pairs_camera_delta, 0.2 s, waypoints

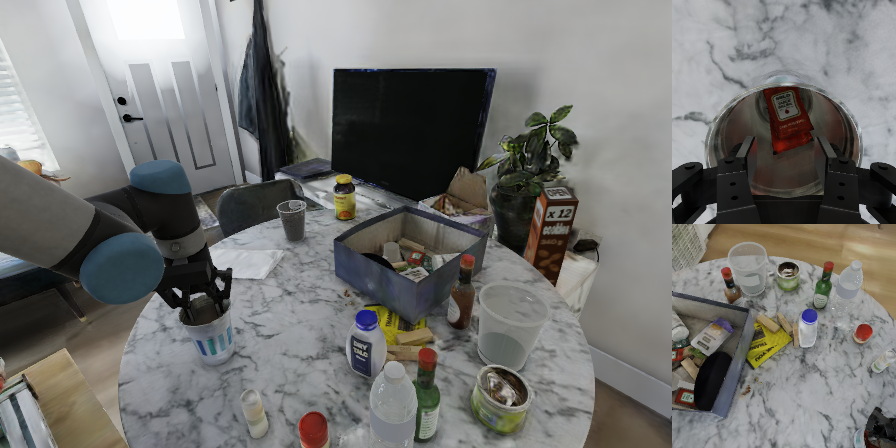R -259 170 648, 3 85 53, -97 14 -17, 41. Camera 551, -5 -89 -46

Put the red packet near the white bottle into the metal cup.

position x=+0 y=-6 z=-3 rotation rx=+0.3 ry=+0.1 rz=+0.0 grip=+1
